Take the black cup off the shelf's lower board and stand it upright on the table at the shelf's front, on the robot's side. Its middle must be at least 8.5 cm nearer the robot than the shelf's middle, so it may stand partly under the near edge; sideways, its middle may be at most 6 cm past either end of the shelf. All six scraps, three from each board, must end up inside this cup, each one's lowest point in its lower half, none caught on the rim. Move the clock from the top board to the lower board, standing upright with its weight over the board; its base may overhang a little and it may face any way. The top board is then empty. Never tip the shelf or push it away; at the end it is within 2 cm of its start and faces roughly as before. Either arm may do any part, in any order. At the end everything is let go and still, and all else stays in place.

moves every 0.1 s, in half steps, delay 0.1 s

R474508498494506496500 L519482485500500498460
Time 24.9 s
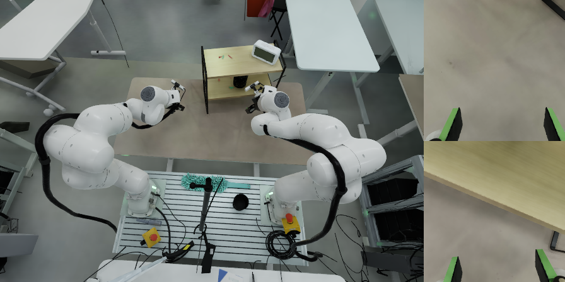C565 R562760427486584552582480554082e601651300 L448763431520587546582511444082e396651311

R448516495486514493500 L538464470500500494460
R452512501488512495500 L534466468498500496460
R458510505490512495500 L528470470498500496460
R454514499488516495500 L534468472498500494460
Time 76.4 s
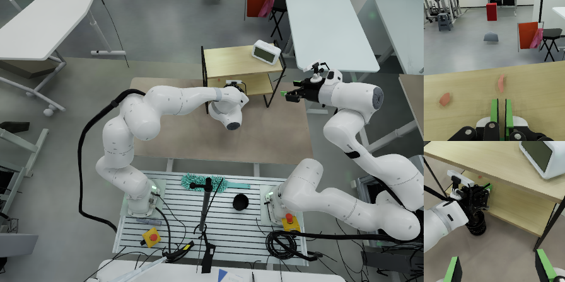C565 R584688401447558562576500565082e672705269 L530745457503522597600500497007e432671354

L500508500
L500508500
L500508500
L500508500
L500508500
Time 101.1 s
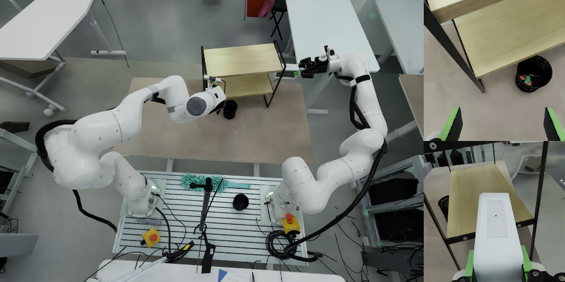C565 R614732467404527503504501600048e670721345 L503721409517575564596500473082e393652307

R448494503e498482498
R444492498e505474488
R440496500
R438496502
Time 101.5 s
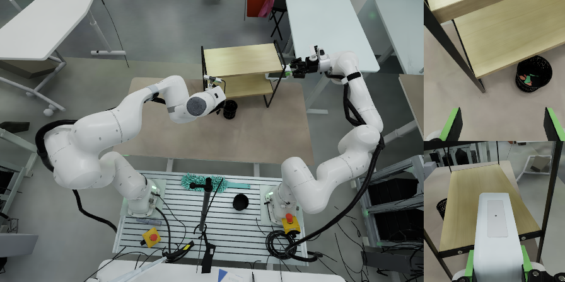C565 R603732468404527502503500600048e668720348 L503721409517575564596500473082e393652307

R442498502
R442496502
R442494502
R440494502
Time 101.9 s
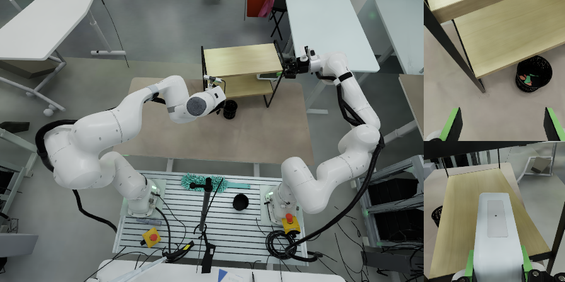C565 R591733468404527502503500600048e668719348 L503721409517575564596500473082e393652307

R450496505e492482506
R466496504e492482504
R474496502
R478496501
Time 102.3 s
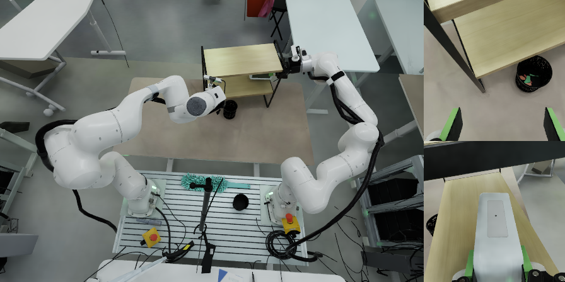C565 R580733468404527503503500600048e667717350 L503721409517575564596500473082e393652307

R480498503
R486494503
R492500503
R498506500
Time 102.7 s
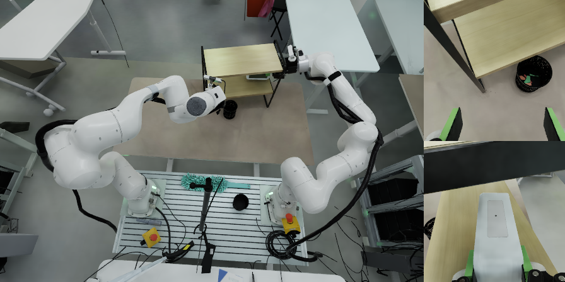C565 R577734468404527503503500600048e666717350 L503721409517575564596500473082e393652307

R500506500
R500504500
R502506502
R502504502
